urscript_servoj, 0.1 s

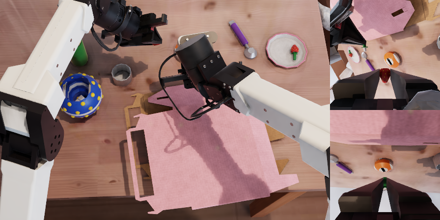R joints 36 112 78 -22 19 21, 423 -60 107, 62 7 -78, -14 99 -2, 6. L joints -21 136 134 -66 31 -14, 471 29 149, 8 -60 -80, 24 79 -57, 18. Camera -2 29 885, 39 -2 -92, -4 -100 0
servoj([0.6216, 1.9526, 1.3677, -0.3920, 0.3315, 0.3734]) # right
rq_move(239) # right
servoj([-0.3734, 2.3794, 2.3343, -1.1567, 0.5464, -0.2379]) # left
rq_move(202) # left

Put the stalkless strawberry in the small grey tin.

servoj([0.5465, 1.9775, 1.3935, -0.4451, 0.3195, 0.4381]) # right
rq_move(255) # right
servoj([-0.3839, 2.3540, 2.2905, -1.1598, 0.4244, -0.2264]) # left
rq_move(222) # left
